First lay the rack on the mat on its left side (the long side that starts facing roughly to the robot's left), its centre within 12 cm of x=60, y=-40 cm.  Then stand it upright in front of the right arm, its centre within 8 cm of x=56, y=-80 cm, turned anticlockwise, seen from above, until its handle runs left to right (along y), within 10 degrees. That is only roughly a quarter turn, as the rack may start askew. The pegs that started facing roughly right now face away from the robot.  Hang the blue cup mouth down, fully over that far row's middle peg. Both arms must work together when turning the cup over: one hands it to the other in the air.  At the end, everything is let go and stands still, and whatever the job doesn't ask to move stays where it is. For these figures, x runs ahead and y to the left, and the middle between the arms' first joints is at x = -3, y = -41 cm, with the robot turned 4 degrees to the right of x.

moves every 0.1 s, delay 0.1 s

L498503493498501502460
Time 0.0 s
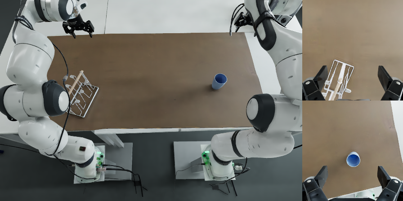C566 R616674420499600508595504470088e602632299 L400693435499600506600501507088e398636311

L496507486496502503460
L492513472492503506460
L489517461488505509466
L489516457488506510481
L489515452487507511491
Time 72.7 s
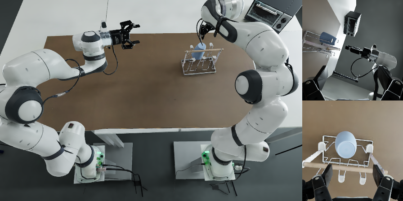C566 R586709450502600501598498520074e603643331 L483685435591519537507405531087e381637310

R500492494498497503500
R498498495498497503500
R498499495498497503500
R499499495498497503500
R499499495498497502500
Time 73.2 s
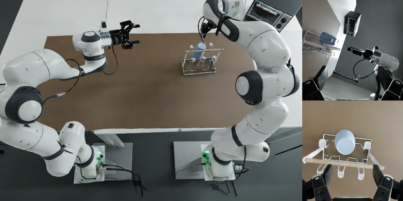C566 R586707450501600501598499521074e603643330 L483685435591519537507405531087e381637310

R500499496499498502500
R500498498
R500498499
R501498499
hold
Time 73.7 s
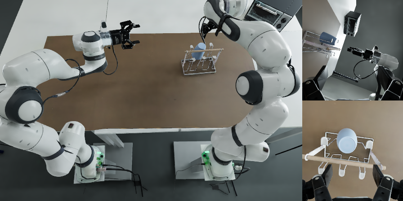C566 R586707449499600500597501523074e603643330 L483685435591519537508405531087e381637310

hold
hold
hold
hold
hold
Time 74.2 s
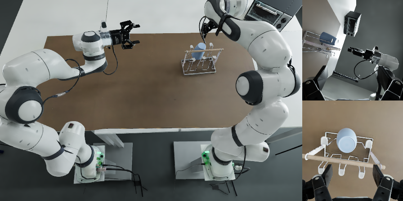C566 R586707449499600500597501523074e603642330 L483685435591519537508405531087e381637310

hold
hold
hold
hold
hold
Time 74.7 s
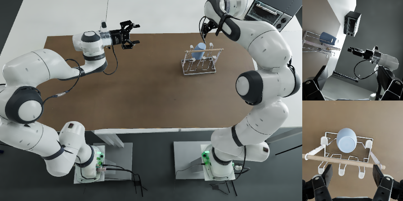C566 R586707449499600500597501523074e603642330 L483685435591519537508405531087e381637310

hold
hold
hold
hold
hold
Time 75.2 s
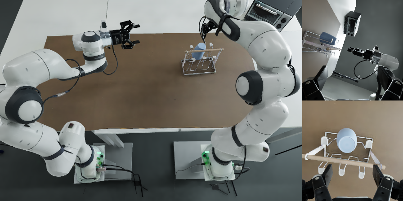C566 R586707449499600500597501523074e603642330 L483685435591519537508405531087e381637310

done
